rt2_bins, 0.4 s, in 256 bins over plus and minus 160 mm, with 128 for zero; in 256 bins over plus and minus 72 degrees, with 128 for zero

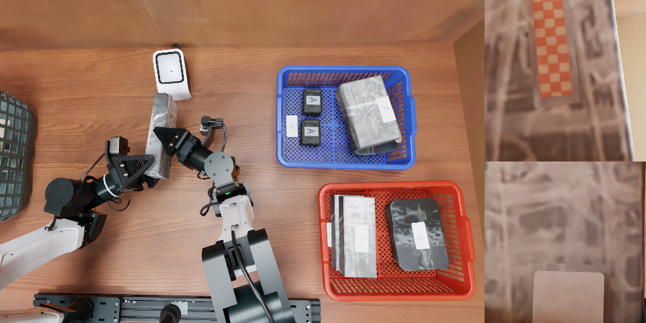R 439 13 138, 50 87 -1, -6 2 -100, 77. L 375 20 152, 44 -90 0, -1 0 100, 96. Camera 305 -196 699, 13 4 -99, 1 -100 -4

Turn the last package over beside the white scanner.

0 129 127 127 126 127 128 159 116 145 128 129 127 128 0
